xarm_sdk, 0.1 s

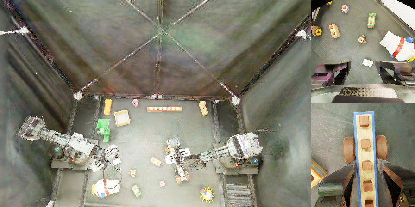R 20 -111 61, 44 17 -88, 36 -93 0, 31. L -74 223 228, -9 -29 -95, -69 71 -15, 51. Camera -219 11 1244, 44 0 -90, 3 -100 2
right.set_servo_cartesian([20.1, -111.5, 61.0, 180.0, -28.0, 21.4])
right.set_gripper_position(502)
left.set_servo_cartesian([-74.3, 222.9, 228.4, -171.3, -15.4, -137.9])
left.set_gripper_position(837)

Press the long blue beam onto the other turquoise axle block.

right.set_servo_cartesian([17.8, -112.9, 64.1, 180.2, -28.2, 21.4])
right.set_gripper_position(0)
left.set_servo_cartesian([-74.4, 222.9, 228.4, -171.2, -15.4, -137.9])
left.set_gripper_position(850)
